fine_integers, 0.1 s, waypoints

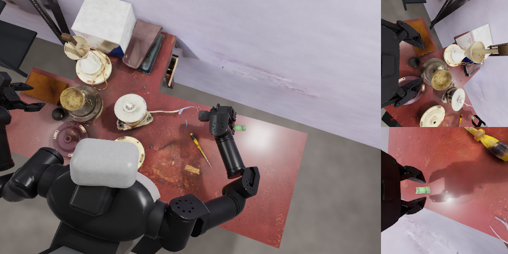R 474 -343 23, 8 -33 -94, 97 23 0, 48. L 269 546 229, 48 -28 -83, -50 -87 1, 92. Camera 135 -220 1307, 20 7 -98, 33 -95 0
47400,-34339,2314,17671,22416,-3100,4837,26874,54633,22872,27664,-7363,8451,9240

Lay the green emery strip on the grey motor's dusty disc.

47357,-34447,2135,17617,22446,-3093,4776,26874,54633,22872,27665,-7363,8451,9240
